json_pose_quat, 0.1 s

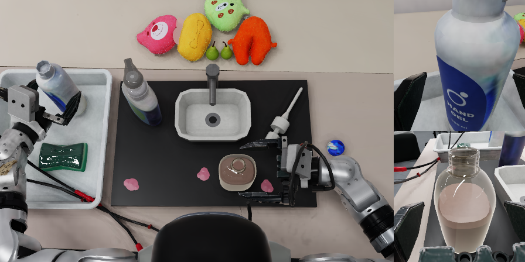R 196 -51 79, 4 98 -22, 100 -4 0, 81. L 355 312 94, 91 -33 -24, -34 -94 1, 81. Camera 3 3 849, 33 4 -94, 2 -100 -4
{"right": {"position": [0.196, -0.051, 0.079], "rotation": [0.434, -0.564, -0.539, -0.450], "gripper": 0.081}, "left": {"position": [0.355, 0.312, 0.094], "rotation": [0.112, 0.777, -0.133, 0.605], "gripper": 0.081}}

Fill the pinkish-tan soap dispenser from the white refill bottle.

{"right": {"position": [0.195, -0.044, 0.077], "rotation": [0.433, -0.563, -0.542, -0.449], "gripper": 0.077}, "left": {"position": [0.359, 0.309, 0.088], "rotation": [0.112, 0.783, -0.134, 0.597], "gripper": 0.078}}
